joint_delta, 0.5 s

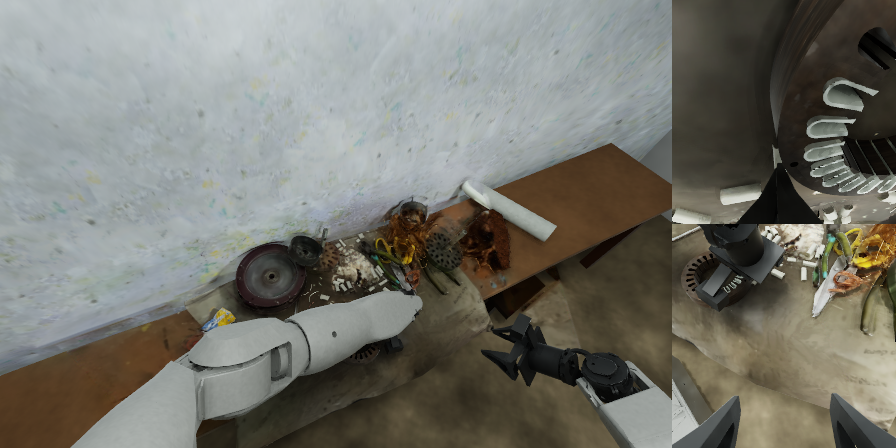R joints 28 -37 0 104 -8 -14 41, 392 -289 195, 49 59 -65, 77 -64 0, 55. L joints 41 6 -90 -52 -65 -6 63, 523 -46 21, 25 23 -94, -28 95 16, 0. Torso joints -275. Base. Camera 160 59 958, 60 1 -80, 0 -100 -1

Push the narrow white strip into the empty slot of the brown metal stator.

R500500500500500500500499 L498498499506497499495500 B500500500
